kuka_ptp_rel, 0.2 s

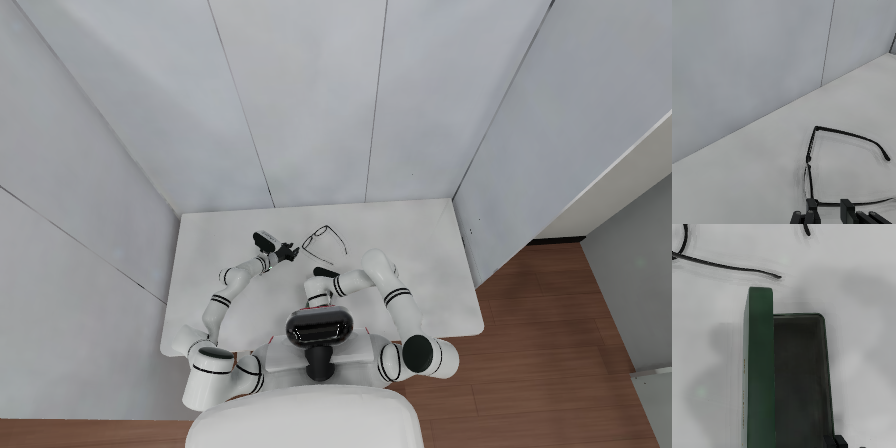R joints 86 113 -165 -76 67 66 126, 261 -15 45, 16 -7 -98, -39 -92 0, 3. L joints -24 -106 104 74 123 41 -150, 483 100 118, 57 -50 -66, -66 -75 0, 25. Camera -107 -34 1363, 48 -3 -88, -7 -100 -1

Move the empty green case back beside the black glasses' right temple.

R: PTP_REL {A1 -7.82, A2 -4.35, A3 1.76, A4 -6.89, A5 -6.29, A6 3.31, A7 -0.97}
R: GRIP(0.0)
L: GRIP(25.5)
